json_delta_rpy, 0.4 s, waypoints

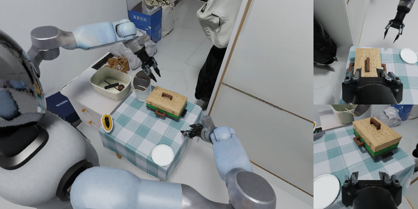R 526 -232 98, 30 63 -72, 91 -42 0, 61. L 648 20 253, 3 -57 -82, -100 -6 0, 44. Camera -26 -387 1001, 53 33 -78, 52 -86 0

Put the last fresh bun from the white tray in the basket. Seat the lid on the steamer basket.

{"done": true}
